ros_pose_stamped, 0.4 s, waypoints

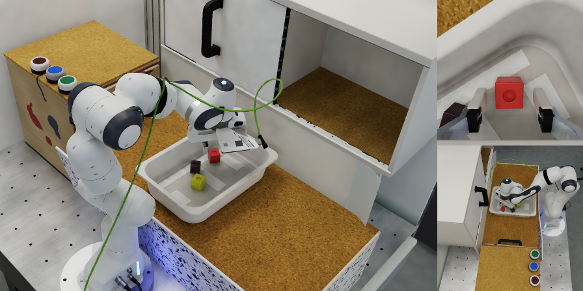R 437 12 54, 10 15 -98, 85 -53 0, 57. Camera -620 -923 1254, 58 50 -64, 69 -72 5
pose: {position: {x: 0.4369, y: 0.0124, z: 0.0540}, orientation: {x: -0.870, y: -0.484, z: -0.080, w: 0.042}}
gripper: {position: 0.0574}

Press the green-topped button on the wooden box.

pose: {position: {x: 0.3909, y: 0.0660, z: 0.1524}, orientation: {x: -0.871, y: -0.485, z: -0.068, w: 0.039}}
gripper: {position: 0.0576}
